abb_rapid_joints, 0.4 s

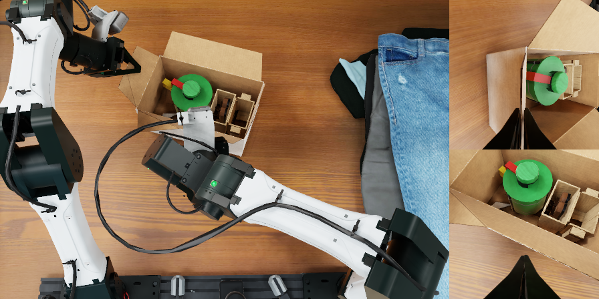R joints 61 99 75 -37 32 45, 282 67 160, 67 10 -74, 12 -99 -2, 0. L joints 8 131 119 -77 43 21, 458 203 148, 12 -67 -73, -26 -73 63, 5. Camera 29 35 866, 32 -3 -95, -1 -100 2
T_ROB_R: MoveAbsJ [61.1,98.7,74.7,-36.6,31.5,45.2], vmax, fine, tool0;
T_ROB_R: g_MoveTo 0.0;
T_ROB_L: MoveAbsJ [8.0,130.6,118.6,-77.4,42.7,20.5], vmax, fine, tool0;
T_ROB_L: g_MoveTo 5.1;

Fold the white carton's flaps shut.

T_ROB_R: MoveAbsJ [51.6,102.7,82.4,-36.5,24.0,35.6], vmax, fine, tool0;
T_ROB_R: g_MoveTo 0.3;
T_ROB_L: MoveAbsJ [8.2,129.4,118.7,-77.8,42.2,20.9], vmax, fine, tool0;
T_ROB_L: g_MoveTo 0.0;
